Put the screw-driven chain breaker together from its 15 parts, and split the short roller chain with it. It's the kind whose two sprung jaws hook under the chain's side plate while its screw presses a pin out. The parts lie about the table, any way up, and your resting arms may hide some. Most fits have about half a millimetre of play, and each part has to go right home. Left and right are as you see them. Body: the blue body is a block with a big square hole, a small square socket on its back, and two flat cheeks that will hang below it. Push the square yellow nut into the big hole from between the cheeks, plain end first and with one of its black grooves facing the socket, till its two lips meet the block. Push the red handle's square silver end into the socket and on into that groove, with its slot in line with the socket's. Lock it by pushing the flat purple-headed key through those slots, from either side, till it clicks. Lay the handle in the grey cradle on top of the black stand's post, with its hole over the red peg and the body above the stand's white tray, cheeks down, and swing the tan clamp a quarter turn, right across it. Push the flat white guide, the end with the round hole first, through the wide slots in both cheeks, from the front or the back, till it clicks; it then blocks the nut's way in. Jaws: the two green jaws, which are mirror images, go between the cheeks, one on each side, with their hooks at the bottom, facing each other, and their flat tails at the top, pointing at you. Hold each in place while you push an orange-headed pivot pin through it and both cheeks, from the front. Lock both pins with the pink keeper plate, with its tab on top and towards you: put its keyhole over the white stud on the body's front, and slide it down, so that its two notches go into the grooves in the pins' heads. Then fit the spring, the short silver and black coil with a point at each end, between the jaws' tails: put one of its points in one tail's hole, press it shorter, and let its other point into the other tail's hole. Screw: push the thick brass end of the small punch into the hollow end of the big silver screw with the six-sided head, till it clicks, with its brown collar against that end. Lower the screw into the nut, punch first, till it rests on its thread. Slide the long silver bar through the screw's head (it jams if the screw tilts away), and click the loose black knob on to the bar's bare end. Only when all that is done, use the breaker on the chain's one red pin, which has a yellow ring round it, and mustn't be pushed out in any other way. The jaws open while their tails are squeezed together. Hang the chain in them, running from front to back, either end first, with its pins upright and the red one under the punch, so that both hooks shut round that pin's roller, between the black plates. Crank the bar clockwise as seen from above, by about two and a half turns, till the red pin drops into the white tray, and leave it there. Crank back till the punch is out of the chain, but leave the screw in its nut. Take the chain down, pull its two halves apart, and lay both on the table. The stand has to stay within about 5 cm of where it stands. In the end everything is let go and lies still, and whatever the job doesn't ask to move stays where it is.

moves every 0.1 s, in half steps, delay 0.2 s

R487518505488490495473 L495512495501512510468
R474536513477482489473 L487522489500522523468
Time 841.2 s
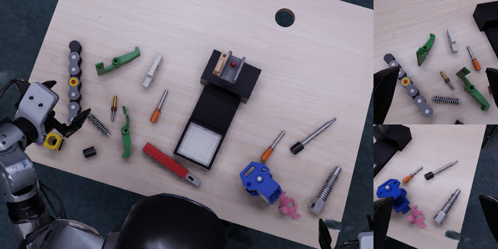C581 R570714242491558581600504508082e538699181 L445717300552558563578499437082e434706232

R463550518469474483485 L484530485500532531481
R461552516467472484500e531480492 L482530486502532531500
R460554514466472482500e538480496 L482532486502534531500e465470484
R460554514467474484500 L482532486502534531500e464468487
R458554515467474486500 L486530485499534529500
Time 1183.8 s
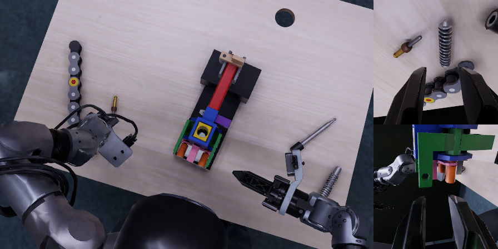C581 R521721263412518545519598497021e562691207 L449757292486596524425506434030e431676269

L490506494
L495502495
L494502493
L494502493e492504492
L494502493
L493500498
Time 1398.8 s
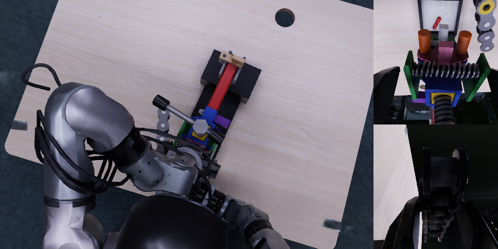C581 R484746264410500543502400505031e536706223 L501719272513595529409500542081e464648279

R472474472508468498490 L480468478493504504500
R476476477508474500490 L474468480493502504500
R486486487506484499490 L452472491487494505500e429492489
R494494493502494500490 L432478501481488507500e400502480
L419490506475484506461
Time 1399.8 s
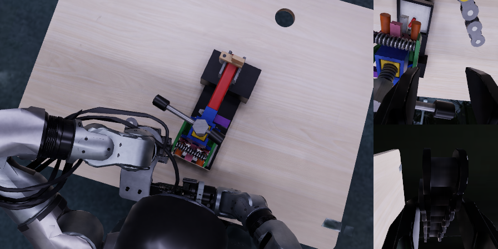C581 R477740257402499518501400499031e539704226 L483708276508598517403504523042e436645270

L454520497477484506500
L458532496472478505500
L460544496468474504500
L471560493466470503500
L480568493466470503500
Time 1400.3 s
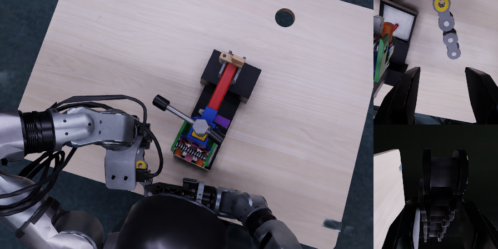C581 R477740257402499518501400499031e539704226 L474713278504600504400503505042e430649267

L495568489471474501500
L503558489477480500500e519532526
L510548489484484500500e518532520
L515534492487488497500
L516518496493494496500
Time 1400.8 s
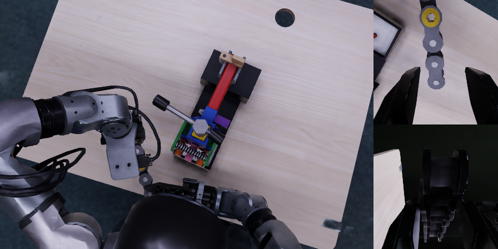C581 R477740257402499518501400499031e539704226 L470727278502599485401499484042e433654271

L512516491493494498500
L512516489491496498500
L509518487491496498500
L509514487491498498500
L509510485493498498500
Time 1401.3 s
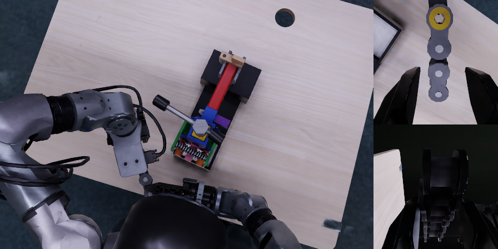C581 R477740257402499518501400499031e539704226 L472732278503598482402498478042e436657274

L509510485493498498500
L507510486493498498500
L509512485491500498500
L507508488491500498500
L507502486493500498500
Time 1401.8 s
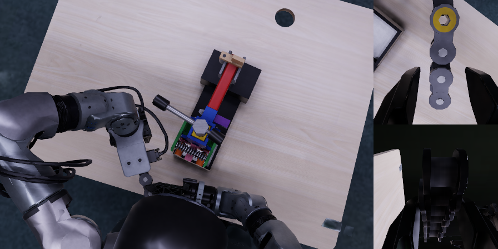C581 R477740257402499518501400499031e539704226 L472735278503598480403498475042e437659275

L505498486495502495500
L506498484495502495500
L505498486495502497500
L504500484493504498500
L504500484493504498500
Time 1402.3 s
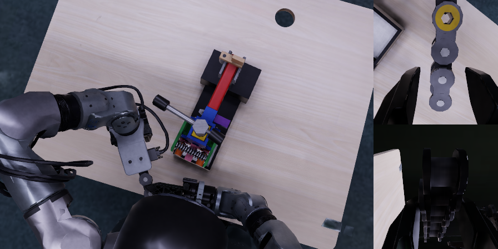C581 R477740257402499518501400499031e539704226 L473736278504598480404498474042e438659275

L504500484495504497500
L504498484495504497500
L505498486495502497500
L505498486
L505500486
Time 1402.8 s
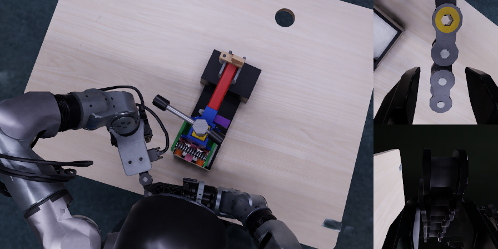C581 R477740257402499518501400499031e539704226 L473736278504598479403498474042e438660275

L505498486496502499500
L505498486495504497500
L504498484493504498500
L505498486495504497500
L505498486495504497500
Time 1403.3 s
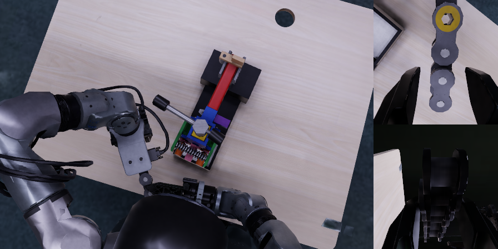C581 R477740257402499518501400499031e539704226 L473736278504598479404498474042e438659275

L505498486495502497500
L503500487
L503498487
L503498487
L505500486496504499500
L505500486496504499500
L505498486496504499500
L505498486495504497500
L505498486495504497500
L504510483491504498500
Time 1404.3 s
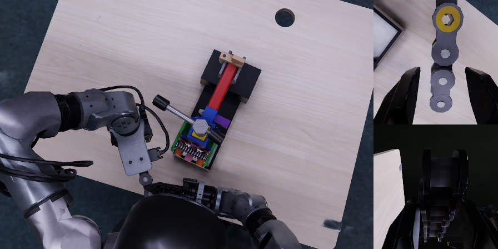C581 R477740257402499518501400499031e539704226 L473736278504598480404498474042e438660275

L505522478487504497500
L504526476487504497500
L505520480489504497500
L503516481491504498500
L503516481493504498500
L503514479493502498500
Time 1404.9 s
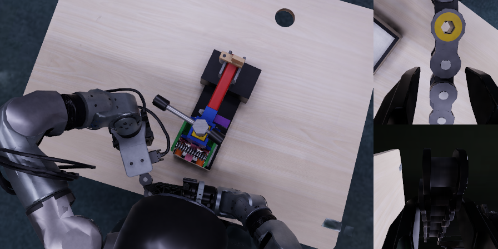C581 R477740257402499518501400499031e539704226 L473740277504597475403497475042e440662277

L503516481493502498500
L502514483494502500500
L500508485
L500504485
L500502485
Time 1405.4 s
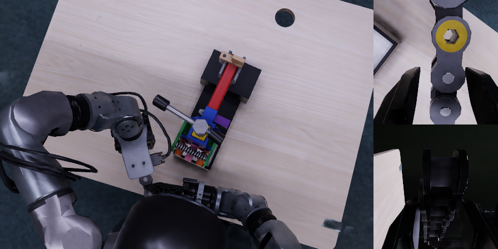C581 R477740257402499518501400499031e539704226 L474743275504596474403497475042e441664277

L500502485
L500500485
L500500485
L500500485
L500500485
L500500485
L500500485
L500500485
L500500485
L501500487
L501500487
L501500487
L501500487
L501500487
L501500489
L500500494
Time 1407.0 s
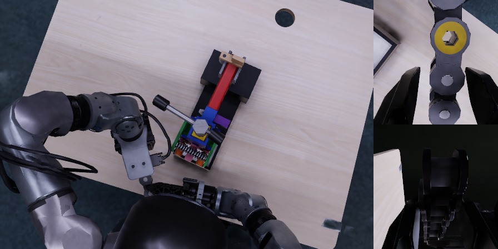C581 R477740257402499518501400499031e539704226 L474743275504596473403497475042e441665277

hold
hold
hold
hold
L500500500500500500460
L500500500500500500460
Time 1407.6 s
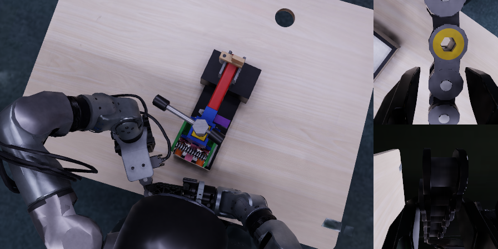C581 R477740257402499518501400499031e539704226 L474743274504596472403497476042e441665277

L500500500500500500472
L500500500500500500474
L498500500500500500474
L498500500500500500474
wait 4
R500500498 L499500502
R499498496 L500502506
R500498494 L499502511
R500498492 L498502515
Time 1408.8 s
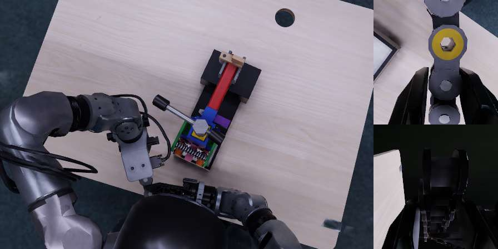C581 R477740257402499518501400500031e540704226 L474743273505596471403498476026e441665277

R499498490 L493500522
R501496487 L492500525
R500496485 L489502530505496503490
R502496483 L488502534505494505490
R500496484497496505490 L487504536508494506490
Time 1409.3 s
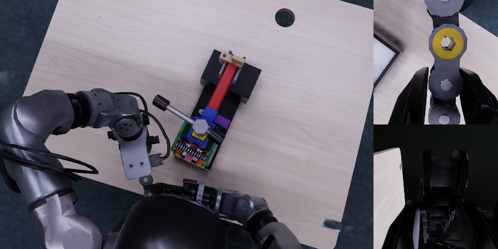C581 R478740257402500520499400498031e540704225 L474743273507595468402500479026e442665277

R501496481495496505490 L483504539510492508490
R501496479495496505490 L479504540511492510490
R500496477495496505490 L478504543511492510490
R500496477497496505490 L478504545511490510490
R500498475495494505490 L475504548513490511490
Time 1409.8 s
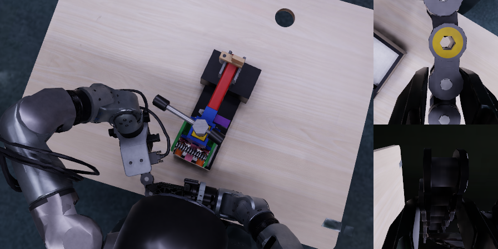C581 R478740258402500521499400497031e541704224 L475743274508593465402502481026e442666278

R501498473495494505490 L473506550516488513490
R499498471493494506490 L473506548516488513490
R499496471493494506490 L473506548516488513490
R499496473493492506490e506498500 L473506548516488515490
R497496474493492506490e506498500 L475506548518488514490
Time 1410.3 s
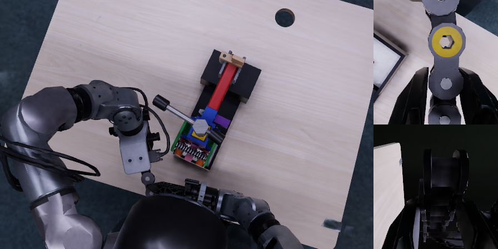C581 R479740258403501522498400496031e542704224 L475743274509592463402502482026e443666278

R497494495 L497498513505498503490
L503498505
L502498508
L503498505
L503496503
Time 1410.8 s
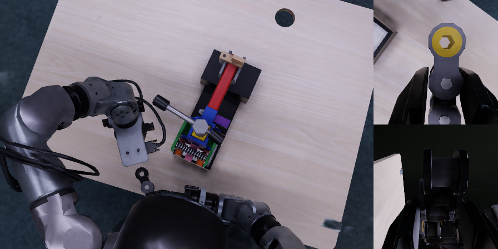C581 R478740253402500518500400499031e543704223 L471744280504596471403497476026e442666278

L503496505
L503498505
L503498505
L503498505
L503498505
L503498503
L503498503
L503498503
L503498505
L503498505
L503498503
L503498503
L503498503
L503498505
L503498505
L503498505
R530504497499500490490 L499524502500492498490
R560506493500498477490 L495550503497486497490
R547502496500498484490 L495542503497486497490
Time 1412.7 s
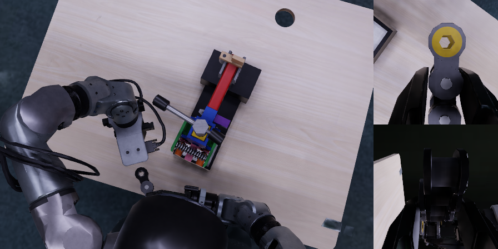C581 R479740253402500518500400500031e544703223 L471744281504596471403497476026e443667278

R543496497502498483490 L497538511501486496490
R556504500502500475490 L499542511500484494490
R565506502503502472490 L498542507499486494490
R557500504503500472490 L500540515500484494490
R566504508506502466490 L498542515500484494490
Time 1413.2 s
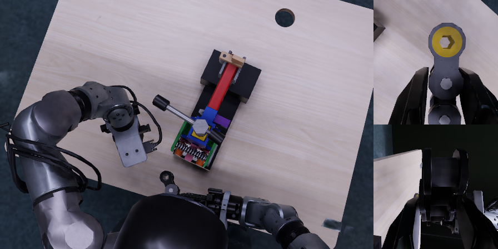C581 R492742252403519517481402500031e554698220 L469755280508595468406497467026e444674277

R556504509503502472490 L501532510501488496490
R550500518506502474490 L500526515503490497490
R564506523508502465490 L501528512501494498490
R582510529510504456490 L501530506
R574508533510504456490 L499522511
